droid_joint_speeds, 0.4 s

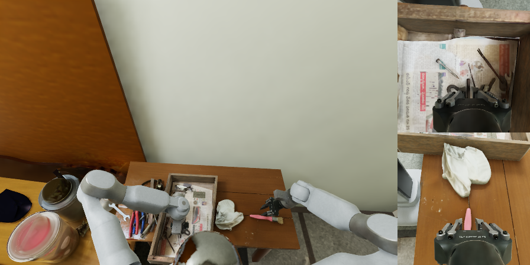R joints 64 31 -134 100 47 -1 -44, 401 -306 93, 5 40 -92, 100 -3 4, 30. L joints 148 51 -79 -120 10 -5 57, 285 129 22, -9 0 -100, -3 100 0, 14. Camera -49 13 1200, 68 4 -74, 6 -100 0

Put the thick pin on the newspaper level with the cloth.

[0.00, 0.00, 0.00, 0.00, 0.00, 0.00, 0.00, 0.71, 0.01, 0.00, 0.00, 0.00, 0.00, 0.00, 0.00, 0.88]
